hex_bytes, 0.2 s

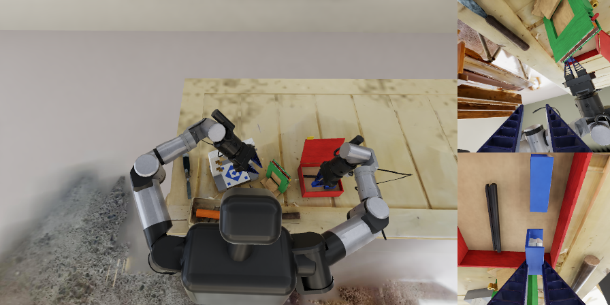R 410 1173 523, -26 97 -1, 11 2 -99, 18. L 108 969 495, 64 74 -21, 49 -17 86, 29. Camera 1269, -1 86 51, 100 2 0

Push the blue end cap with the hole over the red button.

7F87FA7EE800800800FFF800800800800800800B44
